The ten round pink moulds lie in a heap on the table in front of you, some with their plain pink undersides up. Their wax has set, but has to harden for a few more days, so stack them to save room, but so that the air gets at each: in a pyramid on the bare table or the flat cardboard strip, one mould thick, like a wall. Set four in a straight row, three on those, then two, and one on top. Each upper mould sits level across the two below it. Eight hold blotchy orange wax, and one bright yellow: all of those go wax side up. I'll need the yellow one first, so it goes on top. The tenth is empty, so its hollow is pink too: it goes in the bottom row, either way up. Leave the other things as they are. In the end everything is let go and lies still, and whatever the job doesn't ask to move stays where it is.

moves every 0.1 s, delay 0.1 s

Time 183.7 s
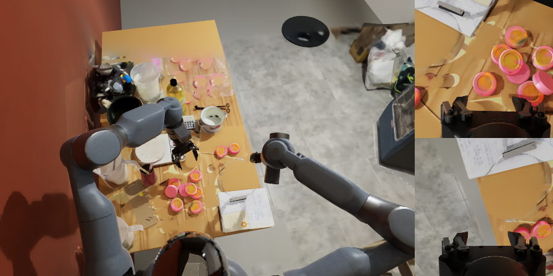C560 R557748367506593537401500517067e621665281 L481768372524593471421501438075e426651328

L501501504
hold
hold
hold
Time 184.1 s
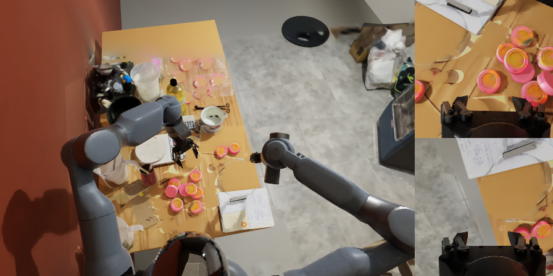C560 R557748367506593537401500517067e621665281 L481768373524593471422501437075e425653329

L504506495
L507512489
L510522482
L511528480e499511505
L508527483e497514506
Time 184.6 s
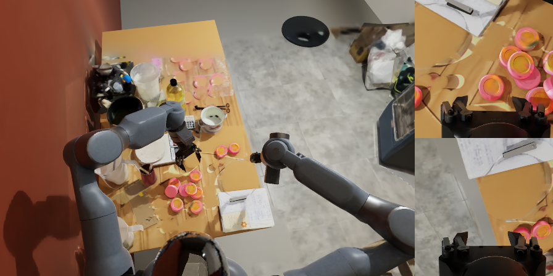C560 R557748367506593537401500517067e621665281 L485776368524593472422501437075e426654330

L506522488
L503517493
L502514494
L501508496500500500467
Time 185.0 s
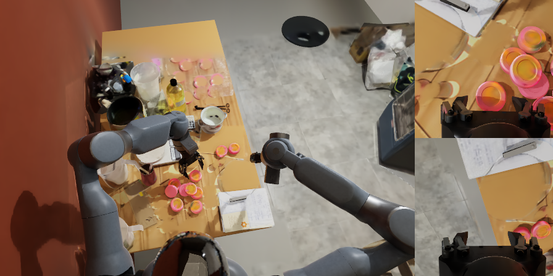C560 R557748367506593537401500517067e621665281 L488783365524593472422501437075e425659332

L500504497500500500467e492507502
L499501499500500500476e492507501
L500501498499500499490
L500501498500500500490
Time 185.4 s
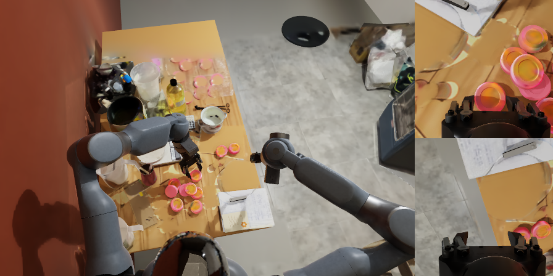C560 R557748367506593537401500517067e621665281 L488784365525593472422502437052e424660332

L500501499500500500490
hold
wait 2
L500490499
L500480499
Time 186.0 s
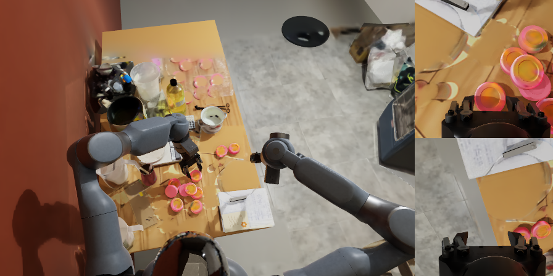C560 R557748367506593537401500517067e621665281 L487783364524593471422501437052e423659331

L504466508501492500490
L506459514501484500490
L517473535501479500490
L527491553501477500490
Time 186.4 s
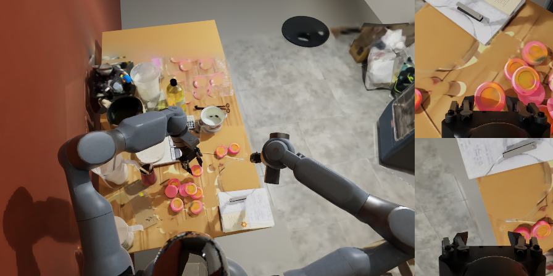C560 R557748367506593537401500517067e621665281 L491771369530593476436501423052e424656330

L530501560501477500490
L528499561502478499490
L519509545502485499490
L510519528501491500490
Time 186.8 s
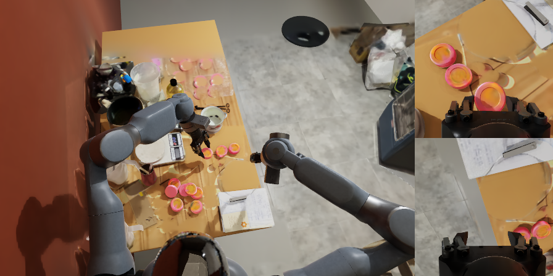C560 R557748367506593537401500517067e621665281 L502773390535593486460502408052e432664335

L503523512500496500490
L501520506e497520505
L499515504e493517504
L501511503
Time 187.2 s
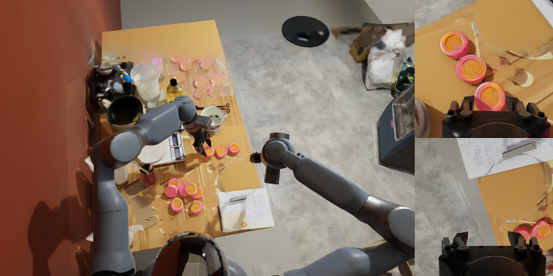C560 R557748367506593537401500517067e621665281 L502783392535593487463501407052e434671337

L501503504
L500499504
L500499503
L500499503
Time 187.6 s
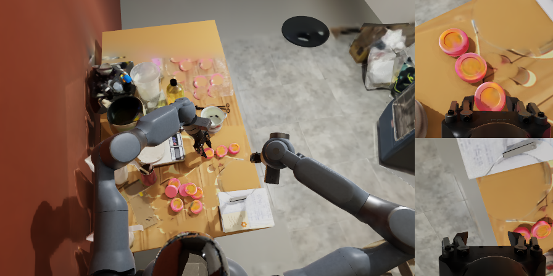C560 R557748367506593537401500517067e621665281 L502784392536593487463501407053e434673338

L500499503
L500499501
hold
hold
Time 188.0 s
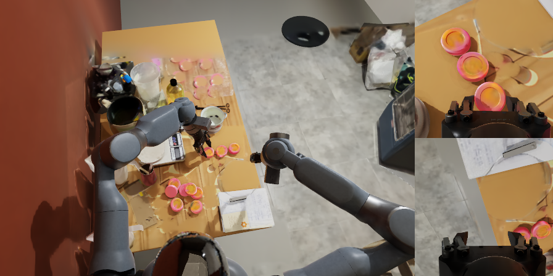C560 R557748367506593537401500517067e621664282 L502784393536593487464501407053e434674338

hold
R489502498498503501508 L500499500500500500516
R479504496496507502508 L500499500500500500516
R464507494493511504505 L497491501500500500512
R454509493491515506500 L494483502
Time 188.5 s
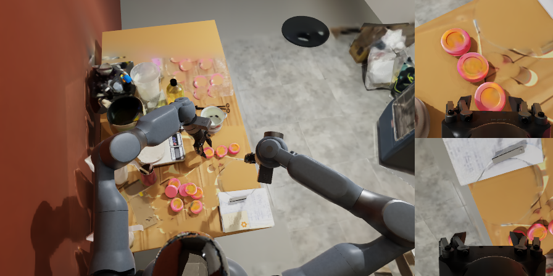C560 R549750365506595530404498527074e615662289 L502783392535593487463501407066e433672337

R446511492490517506500 L491474505
R444511491489518506500 L490471505e487491496
R442511491489518507500 L492475505e488494497
R442511492490518507500 L495481503
